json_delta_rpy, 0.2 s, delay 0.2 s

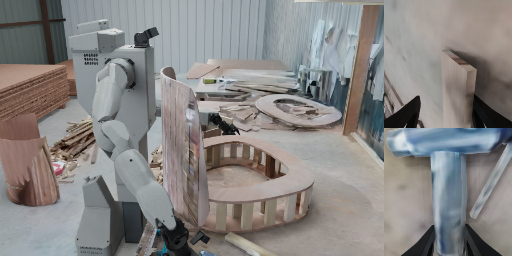R 448 -827 24, 25 24 -94, 68 -73 0, 31. L 617 374 41, 67 21 -71, -68 -21 -71, 55. Camera 560 -1745 881, -11 93 -34, 99 12 0

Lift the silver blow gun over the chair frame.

{"right": {"position": {"x": -2.6, "y": 2.2, "z": 27.1}, "rotation": {"roll": 0.4, "pitch": -0.3, "yaw": 0.5}, "grip": 0.00}, "left": {"position": {"x": -2.8, "y": 10.9, "z": 4.7}, "rotation": {"roll": -1.3, "pitch": 1.5, "yaw": 2.0}, "grip": 0.62}}
